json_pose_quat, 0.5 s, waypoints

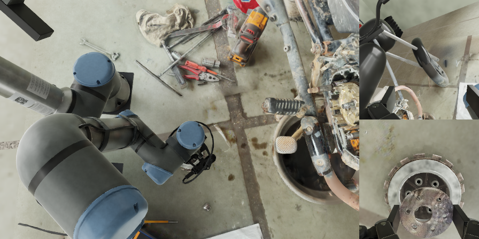R 296 -20 56, -1 -1 -100, -76 -65 1, 67. L 141 -100 950, 76 -54 -36, -65 -57 -51, 88. Camera 280 -185 1193, -2 24 -97, 100 7 0
{"right": {"position": [0.296, -0.020, 0.056], "rotation": [0.005, 0.909, -0.417, -0.001], "gripper": 0.067}, "left": {"position": [0.141, -0.100, 0.950], "rotation": [0.012, 0.680, -0.466, 0.566], "gripper": 0.088}}

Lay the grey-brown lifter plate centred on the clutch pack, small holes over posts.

{"right": {"position": [0.302, -0.027, 0.050], "gripper": 0.026}}
